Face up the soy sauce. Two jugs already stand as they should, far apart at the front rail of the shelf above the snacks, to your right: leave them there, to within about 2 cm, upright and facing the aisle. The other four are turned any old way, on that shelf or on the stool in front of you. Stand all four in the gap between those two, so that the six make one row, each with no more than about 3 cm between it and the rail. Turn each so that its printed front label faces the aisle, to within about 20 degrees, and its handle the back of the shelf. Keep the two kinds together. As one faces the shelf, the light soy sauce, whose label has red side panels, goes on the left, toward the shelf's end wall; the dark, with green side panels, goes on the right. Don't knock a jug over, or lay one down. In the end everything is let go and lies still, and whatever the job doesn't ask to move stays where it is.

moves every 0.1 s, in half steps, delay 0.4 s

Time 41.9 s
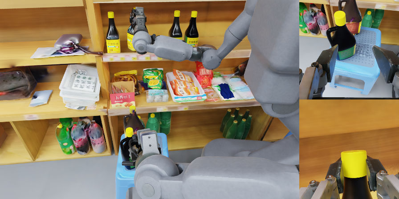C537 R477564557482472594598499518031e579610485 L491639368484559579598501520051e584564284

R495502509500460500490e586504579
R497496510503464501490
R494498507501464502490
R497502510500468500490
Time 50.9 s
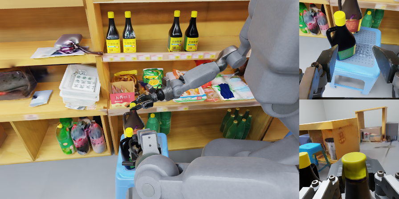C537 R470651435419500442442500581029e615616499 L491639368484559579598501520051e584564284

R503486512500506500490
R505472524500510500490
R514450540498518501490
R520438548500522500490
R525416561500528500490
R528398573498534501490
R530384579499536503490
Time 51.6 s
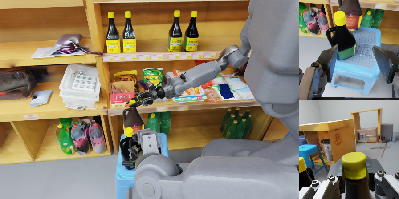C537 R470644442413500451451499587029e622615501 L491639368484559579598501520051e584564284

R532384578501536502490
R532384580501536502490
R531384580499536503490
R530382579499536503490
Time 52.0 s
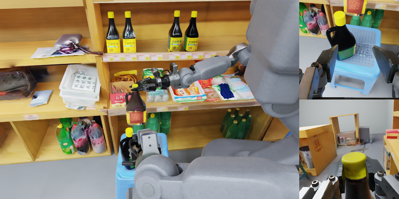C537 R474627457404501472472500596029e633614503 L491639368484559579598501520051e584564284

R528382579501536502490
R529380581501536502490
R529380583501538502490
R527378582502538504490
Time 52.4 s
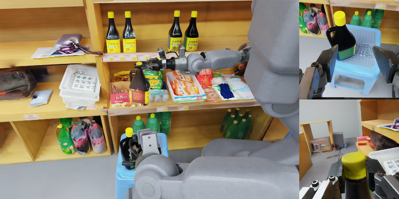C537 R480603477400501502502500600029e641614499 L491639368484559579598501520051e584564284

R523374583500538506490
R525380587500538504490e420516489
R525386589502540504490e404510502
R519406579506536504490
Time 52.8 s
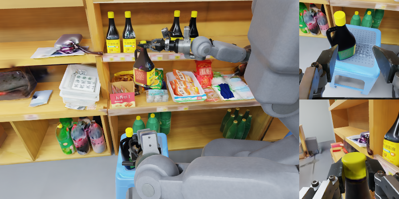C537 R484585492404502526526499596029e638616494 L491639368484559579598501520051e584564284

R513428570502534504490
R511466569500536500490
R507484571502538499490e434494507
R501506571504540498490
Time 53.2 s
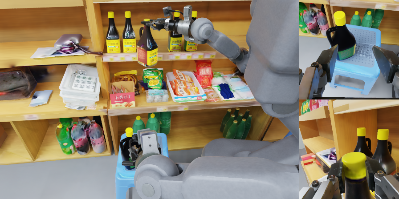C537 R490564511415500552552499585029e623619490 L491639368484559579598501520051e584564284

R497516577504546498490
R495516582503544497490
R485510580502538495490e424480503
R485496584503532497490e432476523
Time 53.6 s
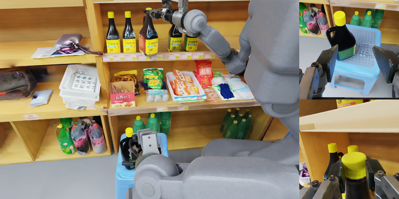C537 R492559527433500574574502567029e608619488 L491639368484559579598501520051e584564284

R479488586505524496490
R484490573505512496490
R493496561503504497490
R498514538
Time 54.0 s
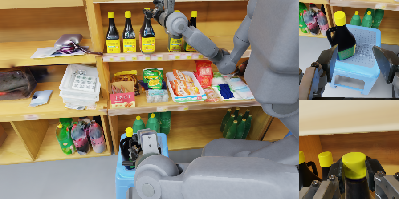C537 R490562545457501590590501543029e595616487 L491639368484559579598501520051e584564284

R501528523
R501546508504502494490
R502554504504502494490
R502542499504500494490
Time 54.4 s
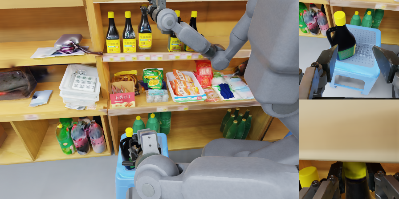C537 R489561555460500592592502540029e591614491 L491639368484559579598501520051e584564284

R499530498504500494490
R499514498505500496525
R498510496504500494525
R498510494503500492521
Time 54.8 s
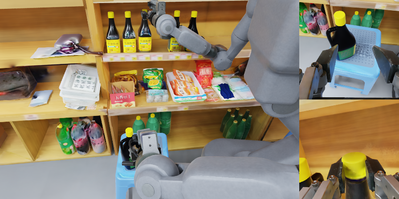C537 R489570557461501592592502539029e594615492 L491639368484559579598501520051e584564284

R496516495503498492508
R496516495501498493500
R496518495501500493500
R496516495501500493500
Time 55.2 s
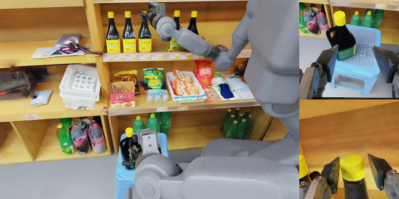C537 R489569557461499592592503539051e596615492 L491639368484559579598501520051e584564284

R498512496
R502506499
hold
hold
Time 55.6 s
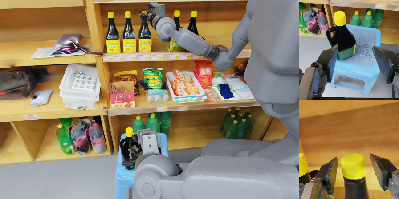C537 R489570557461499592592500539052e596615492 L491639368484559579598501520051e584564284

hold
R508500482
R515500464
R520506438499496503500
